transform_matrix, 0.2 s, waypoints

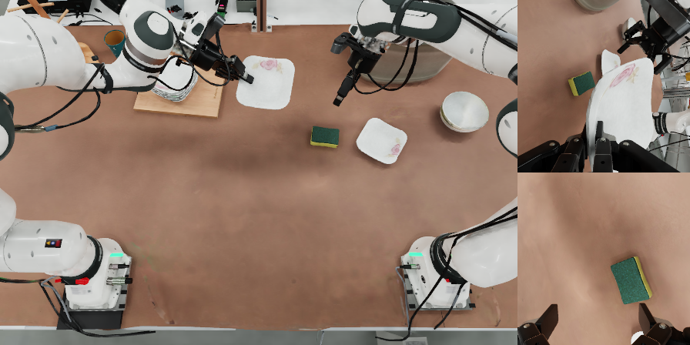R 468 -238 208, -38 32 -87, 75 -44 -49, 89. L 480 46 295, -16 -81 -56, -36 -48 80, 10. Camera -92 7 1032, 36 1 -93, 0 -100 -1
right matrix: 0.541 0.751 -0.379 0.468 0.838 -0.442 0.320 -0.238 0.073 -0.491 -0.868 0.208; gripper: 0.089
left matrix: 0.920 -0.356 -0.162 0.480 -0.329 -0.480 -0.814 0.046 0.213 0.802 -0.558 0.295; gripper: 0.010

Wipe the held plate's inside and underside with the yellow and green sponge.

right matrix: 0.256 0.957 -0.137 0.444 0.966 -0.247 0.082 -0.245 0.044 -0.154 -0.987 0.148
left matrix: 0.926 -0.351 -0.136 0.479 -0.303 -0.483 -0.821 0.046 0.223 0.802 -0.554 0.294; gripper: 0.000
